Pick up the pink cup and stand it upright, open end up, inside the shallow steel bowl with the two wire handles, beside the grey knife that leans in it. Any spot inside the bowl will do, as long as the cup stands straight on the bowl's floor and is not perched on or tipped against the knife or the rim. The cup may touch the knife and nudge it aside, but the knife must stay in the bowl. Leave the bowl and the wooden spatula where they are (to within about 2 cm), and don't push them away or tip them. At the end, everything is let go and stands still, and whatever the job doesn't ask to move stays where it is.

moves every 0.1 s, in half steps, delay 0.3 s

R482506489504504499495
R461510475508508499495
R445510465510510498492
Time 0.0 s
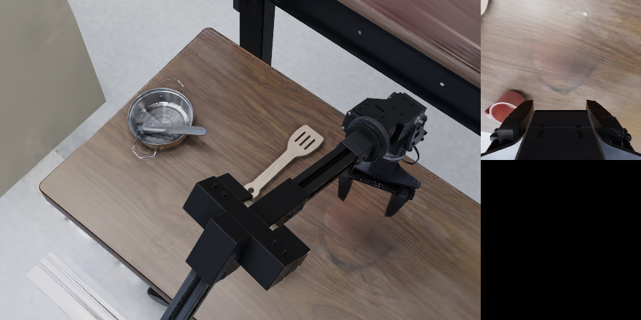C563 R540705335489597478407498538056

R442500462511510496494
R438502460512510498492
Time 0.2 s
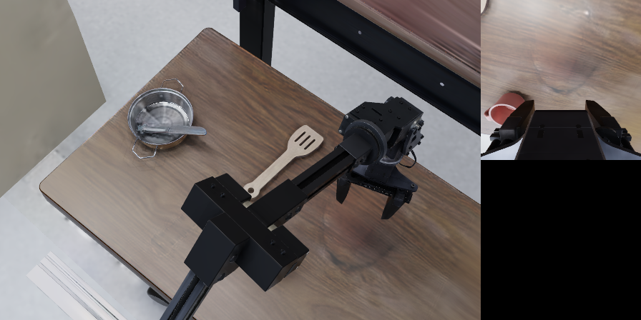C563 R537709333488597480409497540052

R438502462512508498494
R458498471508506499500
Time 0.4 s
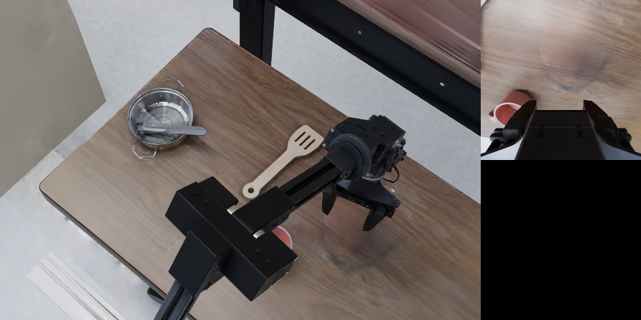C563 R531710330489598485410497544047

R465500476506506499494
R467506477508506499495
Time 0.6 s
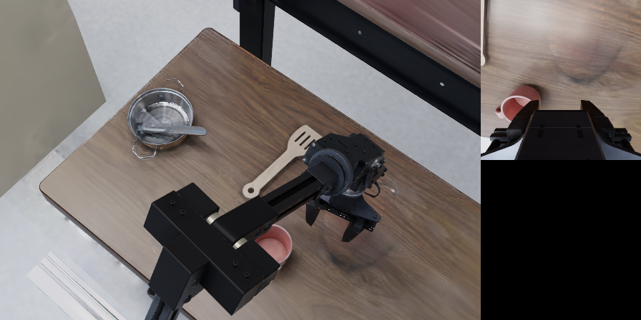C563 R525711327490599490412496547042

R465508478506506501500
R476504482
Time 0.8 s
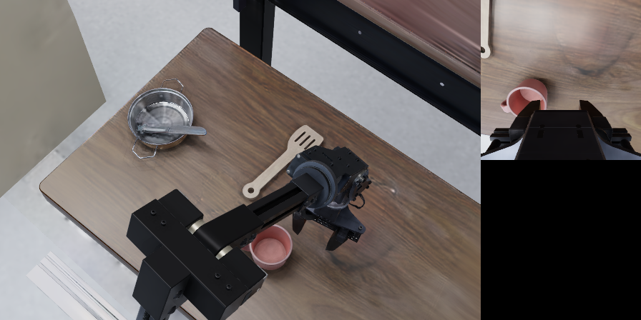C563 R522712325490599493413495549039

R483504487506504499500
R486508488508504499500
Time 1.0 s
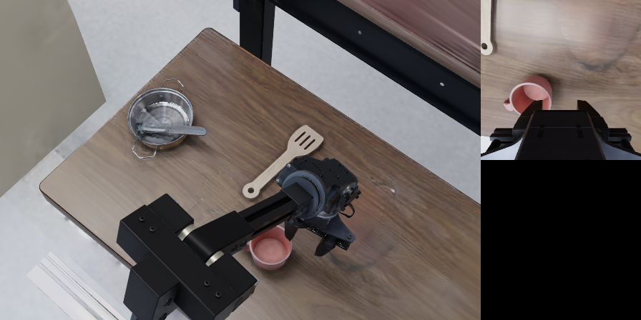C563 R519713323490599495414494551037

R485508486504504499500
R487506486504504499500
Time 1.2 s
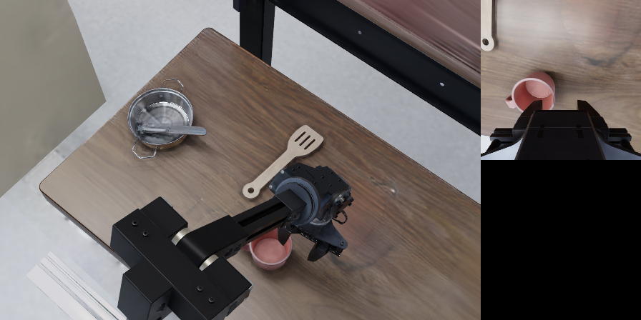C563 R518714323490599497415493552037

R490504490
R492506489504504501500
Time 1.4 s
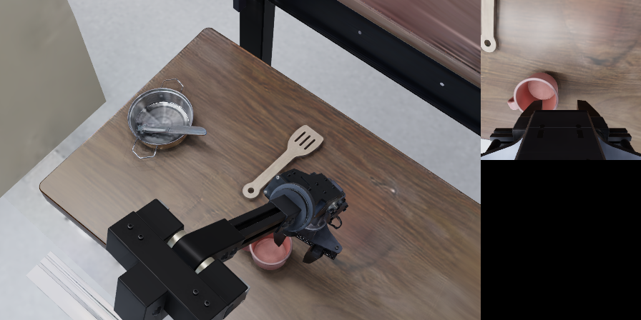C563 R516715322491600500416493554037

R494510491508506501500
R494508489504506501500
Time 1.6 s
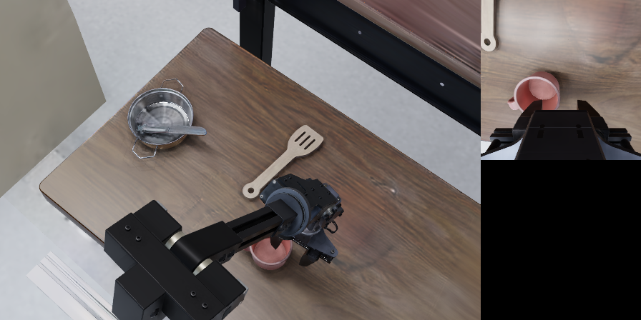C563 R516716322491600501417492555037

R496502489
R500498488
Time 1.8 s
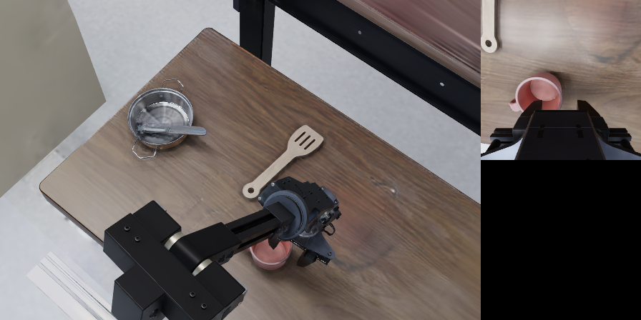C563 R515717323491600505418490557037

R500500490
R500500490
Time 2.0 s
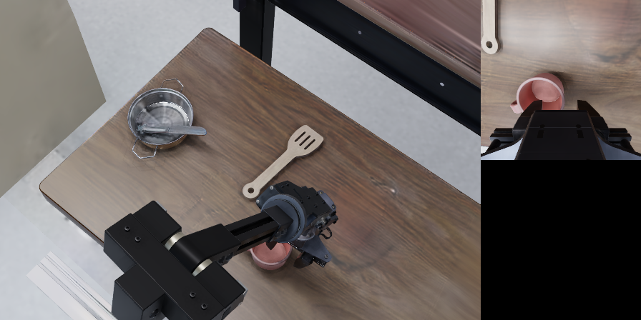C563 R514717322491599505419490557037

R499498494
R499498496
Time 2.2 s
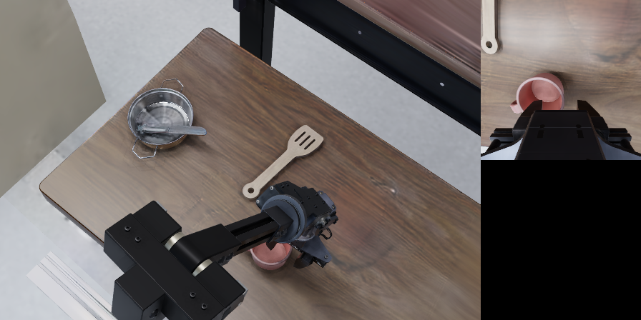C563 R514717322491599505419490558037

hold
hold
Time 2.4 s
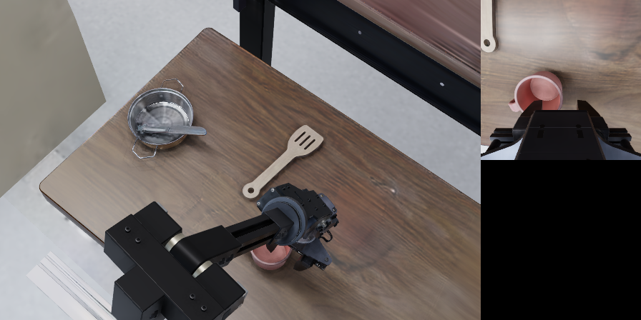C563 R514717321491599505419490558037

hold
hold
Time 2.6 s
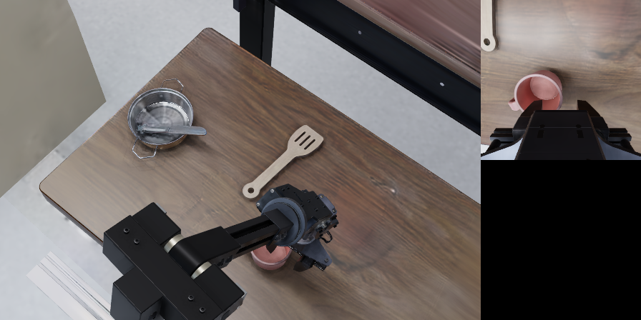C563 R514717321491599505419490558037

R498506502
R496512503
R496516503
R494516503
R494518503500498500500
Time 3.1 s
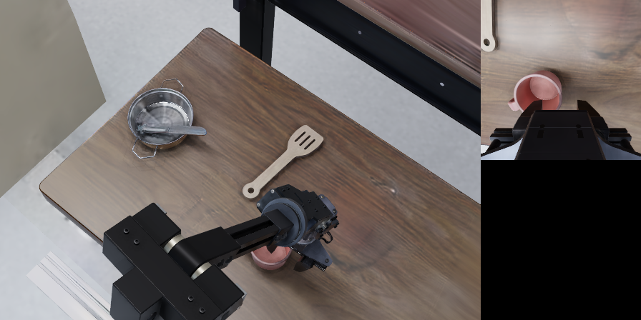C563 R515717321492599506419490558037

R494520501
R492522499
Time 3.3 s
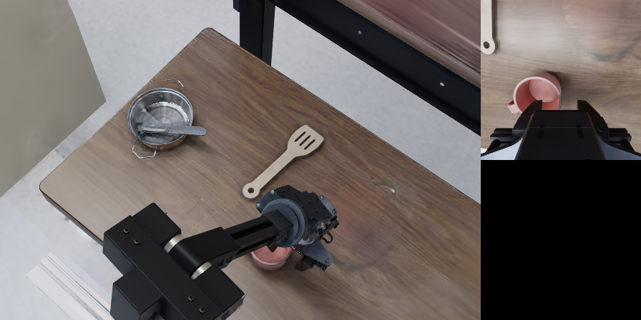C563 R515718322492599507419490558037

R492520501
R492520503
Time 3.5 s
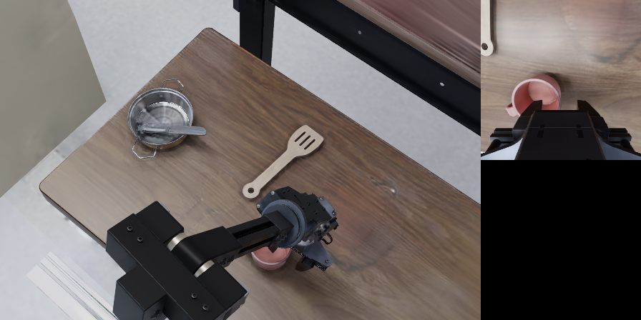C563 R515719322493599507419490558037

R492522503
R492520501
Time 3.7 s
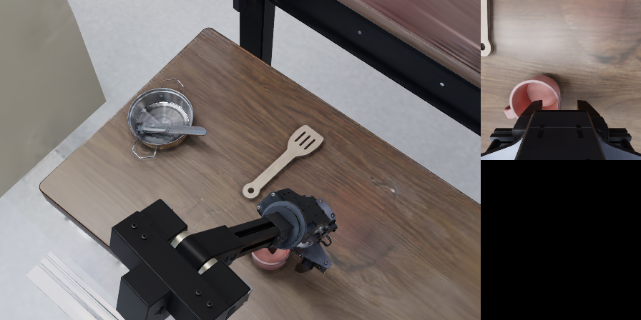C563 R515721322493599507419490558037

R492512499498496502463
R494508501498496500463
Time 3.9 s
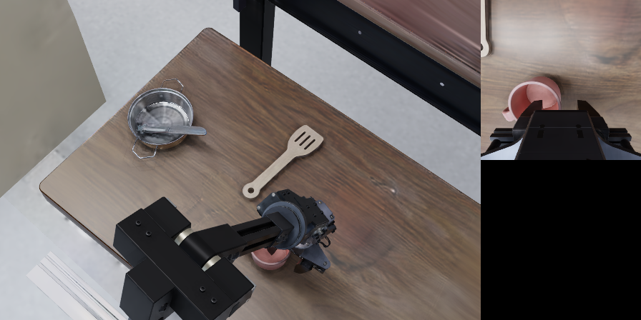C563 R515722322493599507419490558037

R496506501498498500479
R496506501498498500494
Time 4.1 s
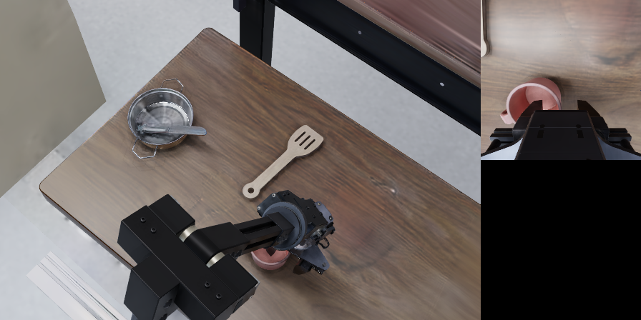C563 R514723322493599507419490558022

R496506503498498500494
R496506501498498502494
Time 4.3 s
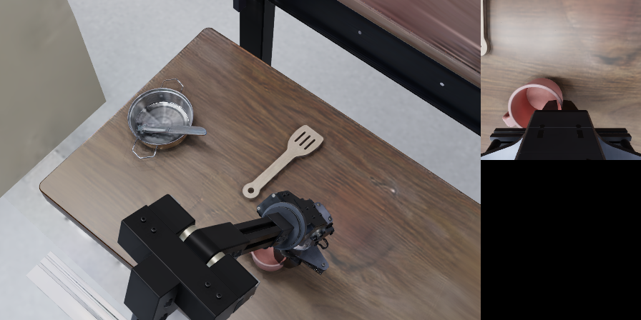C563 R514723322493599507419490558007

R496504501
R498504500
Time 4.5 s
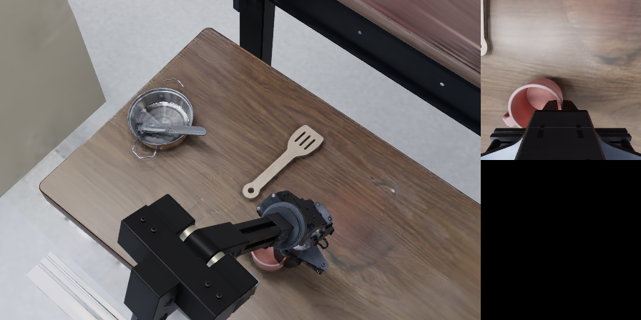C563 R514723322493599507419490558007

R498504500
R498504500
R496504499
R496504499
hold
R493484507
R488466514
R483442530500488500494
R484420544504480497494
R482424560509478492494
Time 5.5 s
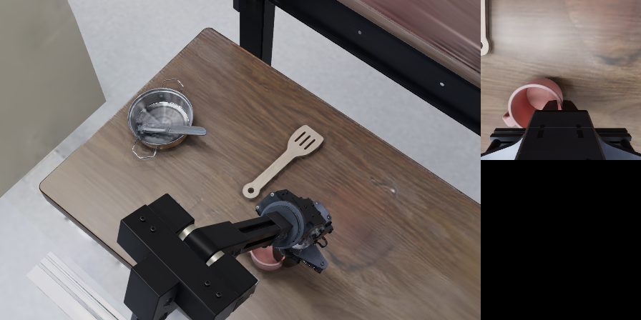C563 R512723322490599505419489557007

R475442565507478493494
R469454563504480497494
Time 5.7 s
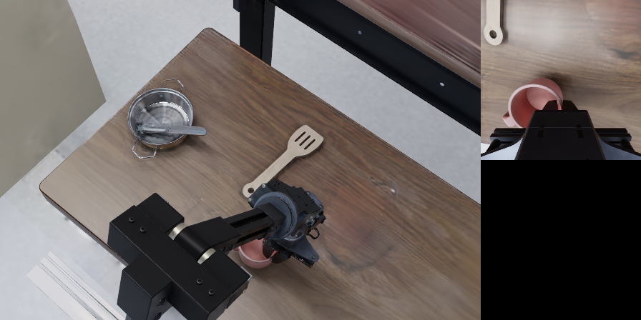C563 R510719324488599502416488553007

R465468565504478497494
R463482568504478497494
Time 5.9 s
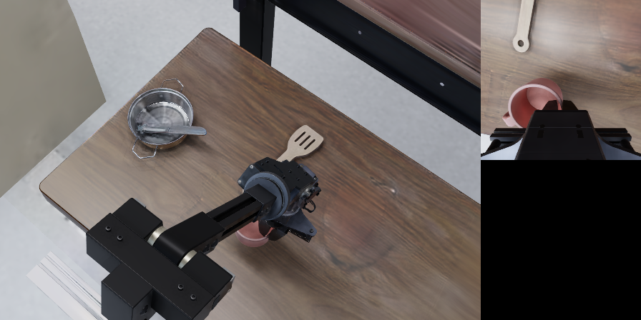C563 R507712331489599503411489545007

R461486568504478497494
R457490567502480500494
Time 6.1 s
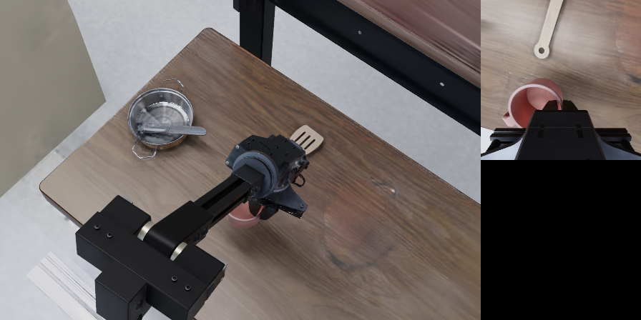C563 R504708337490599504408489539007

R459490566502480500494
R459492564500478500494
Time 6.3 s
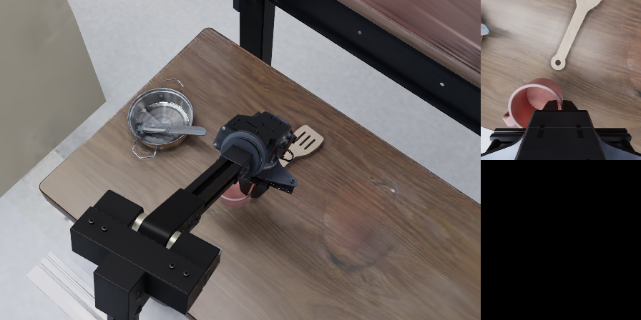C563 R501708344490599504406489532007

R459492564500480500494
R459490566502480500494
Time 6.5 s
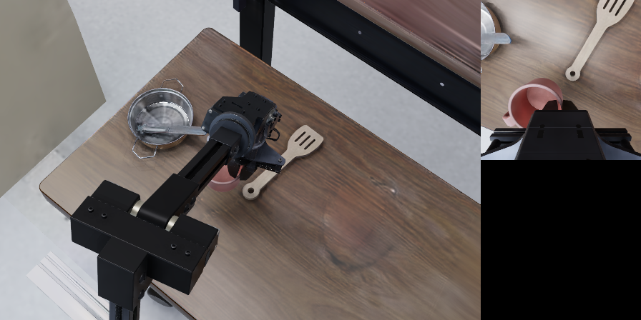C563 R498707349490599503404489527007

R459492564502480500494
R459492564502480498494
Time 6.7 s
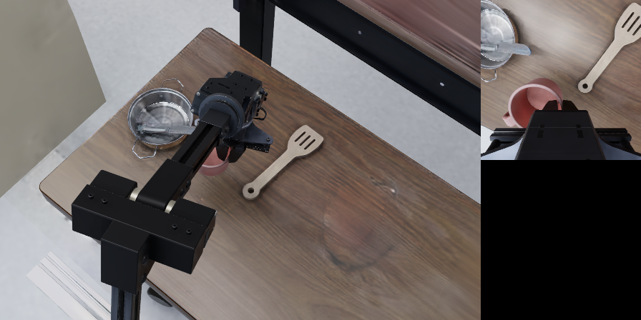C563 R493707357489599502402489518007

R459492564500478498494
R459492564500480500494
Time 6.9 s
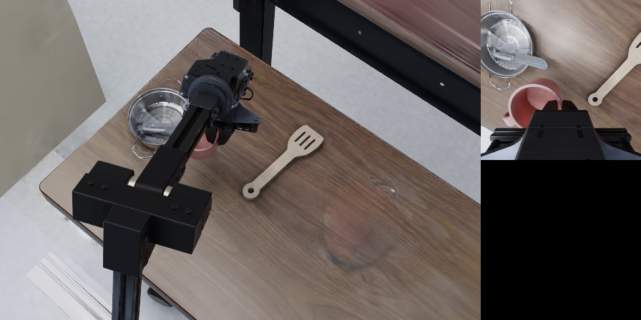C563 R489707363489599502401488512007

R475494539502488500494
R479500532502486500494
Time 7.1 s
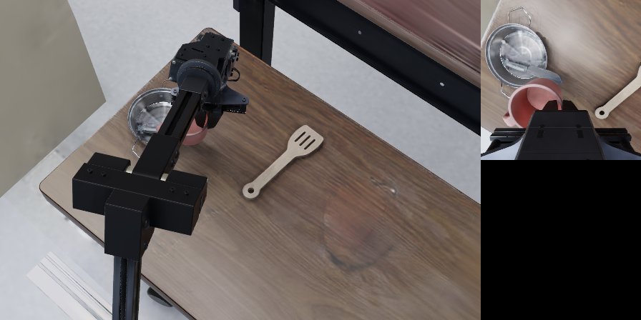C563 R485706370489599500401489505007

R482498536502484500494
R483496540502484500494
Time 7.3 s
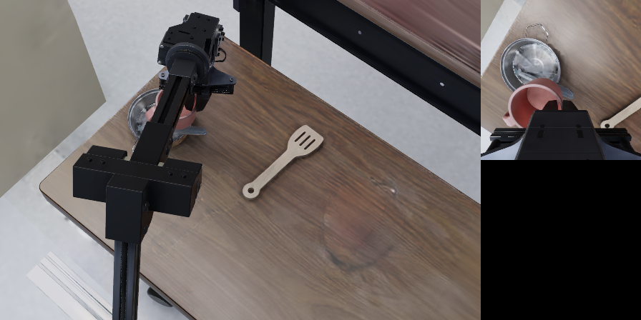C563 R481707375489599500401489500007

R485498529500488500494
R491502520502486500494
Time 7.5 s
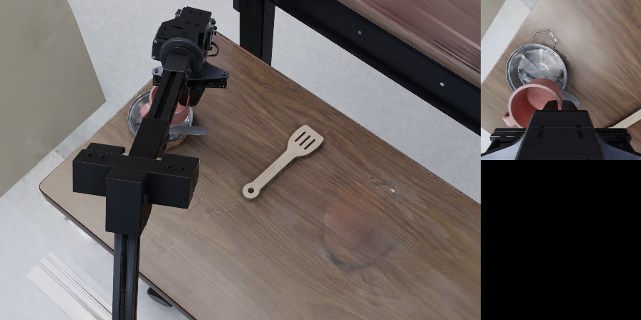C563 R479707378489599499401489495007

R497506515502484498494
R498504513502488498494
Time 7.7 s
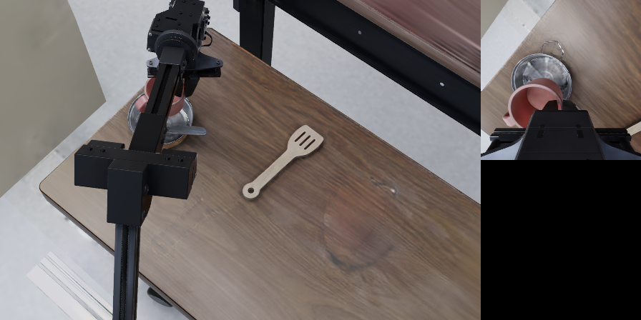C563 R477708381488599498401488491007

R498500513502490500494
R498496511502490500494
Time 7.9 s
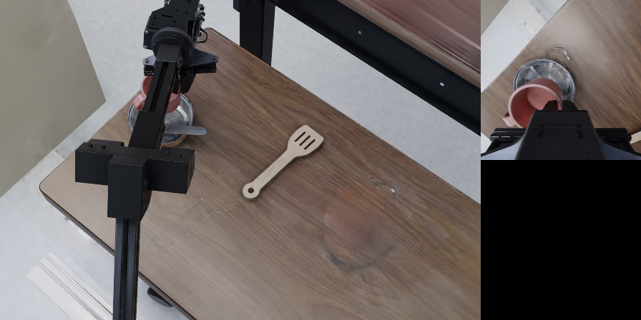C563 R476709382489599498402488486007

R502498510502488500494
R501500508502484500494
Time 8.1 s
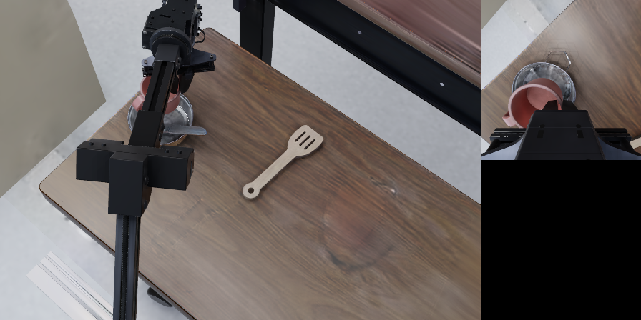C563 R475711383489599497402489481007

R503500508502488500494
R505494503
